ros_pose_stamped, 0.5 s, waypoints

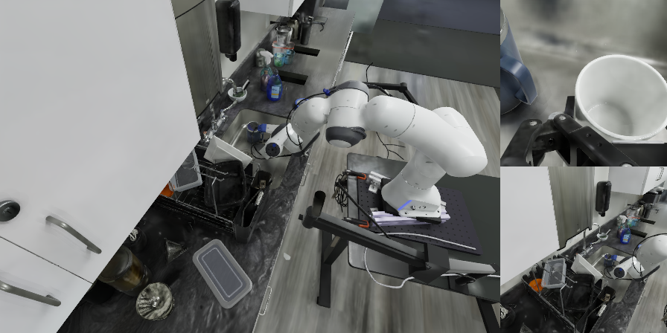R 572 -361 63, 3 -81 -59, -99 -8 6, 79. Camera 479 675 1067, 15 -62 -77, -97 -24 0
pose: {position: {x: 0.5720, y: -0.3614, z: 0.0635}, orientation: {x: 0.665, y: -0.593, z: 0.314, w: 0.328}}
gripper: {position: 0.0793}

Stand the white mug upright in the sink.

pose: {position: {x: 0.5719, y: -0.3601, z: 0.0617}, orientation: {x: 0.665, y: -0.593, z: 0.316, w: 0.325}}
gripper: {position: 0.0870}
